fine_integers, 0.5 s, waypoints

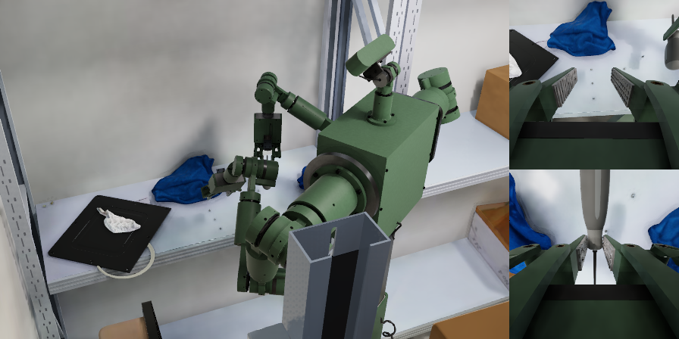R 497 -236 92, 0 0 -100, 82 58 0, 25. L 509 18 130, 54 -38 -75, -58 -81 0, 56. Camera -507 1203 1290, 49 -67 -56, -81 -59 0
49670,-23638,9211,14461,27851,18,2514,50906,1847,13037,26198,-8406,10011,5566

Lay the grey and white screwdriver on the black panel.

49680,-23655,9217,14451,27851,11,0,44101,-9396,13602,24483,-11071,9392,5848
